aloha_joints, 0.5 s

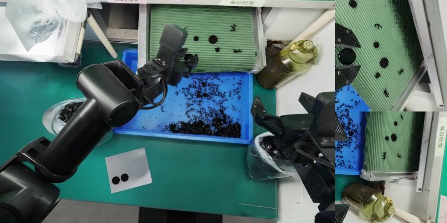R joints 45 -8 0 -153 0 49 0, 318 -233 299, 78 1 -62, 9 -99 10, 103. L joints -8 23 -34 -117 30 52 15, 456 6 240, 66 -41 -63, -53 -85 0, 31. Camera 159 20 791, 19 8 -98, 7 -100 -7
[-0.132, 0.403, -0.592, -2.034, 0.518, 0.902, 0.256, 0.30, 0.790, -0.141, 0.001, -2.666, -0.004, 0.861, -0.007, 1.00]

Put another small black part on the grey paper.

[0.343, 0.781, -0.515, -2.260, 0.451, 0.559, 0.162, 0.21, 0.790, -0.141, 0.001, -2.666, -0.004, 0.861, -0.007, 1.00]
